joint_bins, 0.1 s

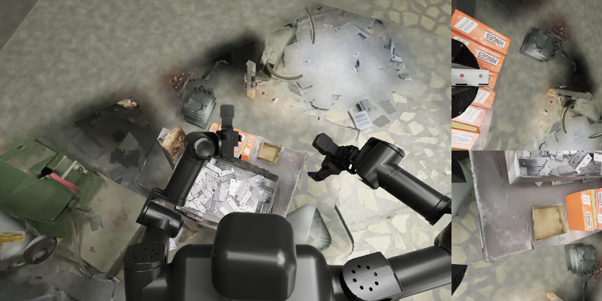R joints -76 -75 91 -116 -54 48 26, 423 -270 134, 22 36 -91, 87 -50 1, 91. L joints -35 8 -28 -85 79 63 69, 554 50 102, 52 -3 -86, -4 -100 1, 23. Camera 17 45 1310, 36 1 -93, 1 -100 -1

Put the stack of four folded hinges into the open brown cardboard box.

128 128 128 128 128 128 128 244 127 125 126 129 128 128 130 45
